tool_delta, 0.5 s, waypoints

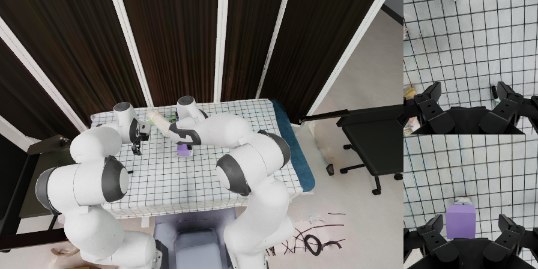R -84 994 645, 0 100 0, -2 0 -100, 85. L -359 1001 621, 0 100 -1, -4 -1 -100, 85. Camera 1167, -2 82 57, 100 2 0

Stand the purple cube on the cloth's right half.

R472484517500500500500 L497503500500501501501
